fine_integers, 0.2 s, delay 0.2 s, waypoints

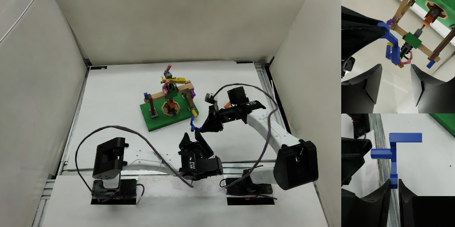R 209 -100 188, -2 91 -42, 88 -18 -44, 11. L 173 -51 212, 88 -17 -44, -14 79 -60, 47. Camera -191 23 964, 53 2 -85, -1 -100 -3
20935,-10017,18801,-17664,-10649,-6591,1084,17315,-5129,21161,-5486,20020,-5732,4651

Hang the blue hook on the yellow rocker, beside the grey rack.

20886,-9974,18872,-17644,-10659,-6565,0,18872,-5925,20635,-5601,20023,-5812,4732
